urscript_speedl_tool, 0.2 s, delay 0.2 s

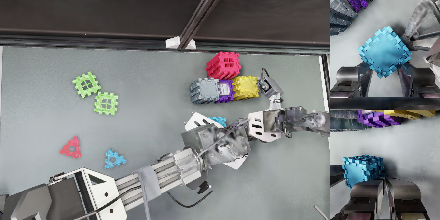R 294 700 73, -56 83 2, 83 56 2, 0. L 242 700 59, 8 99 11, 80 0 -61, 35. Camera 713, 20 96 17, 98 -20 0

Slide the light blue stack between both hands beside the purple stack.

speedl(in_tool([0.038, 0.024, -0.015, 0.00, 0.03, 0.05]), a=5) # right
rq_move(255) # right
speedl(in_tool([0.046, -0.006, 0.010, 0.00, 0.03, -0.03]), a=5) # left
rq_move(99) # left
